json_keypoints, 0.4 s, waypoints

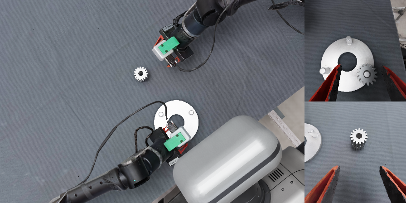R 410 -96 91, 2 65 -76, 100 -1 1, 58. L 199 19 72, -2 -66 -75, -100 3 0, 62. Camera 265 63 1344, 5 -4 -100, -62 -79 0
{"right": {"points": [408.0, -174.1, 182.6, 371.0, -95.7, 90.8, 449.2, -96.8, 91.7]}, "left": {"points": [201.1, 98.1, 162.7, 157.9, 20.6, 72.1, 240.0, 18.0, 72.3]}}

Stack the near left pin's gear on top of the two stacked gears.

{"right": {"points": [407.9, -174.0, 182.5, 370.9, -95.6, 90.7, 449.2, -96.7, 91.6]}, "left": {"points": [187.6, 103.0, 148.8, 144.7, 26.1, 57.4, 227.5, 24.0, 57.8]}}
